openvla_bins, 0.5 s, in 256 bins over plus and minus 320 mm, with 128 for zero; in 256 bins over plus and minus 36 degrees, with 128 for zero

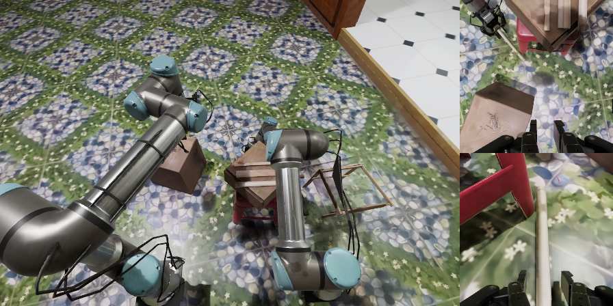R 118 64 1511, -37 78 50, -67 -60 43, 45. L -178 -72 943, 3 57 82, 3 82 -57, 24. Camera 1312, -2 -57 -82

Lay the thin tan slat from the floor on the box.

128 128 129 128 128 128 15 128 128 128 128 128 128 70
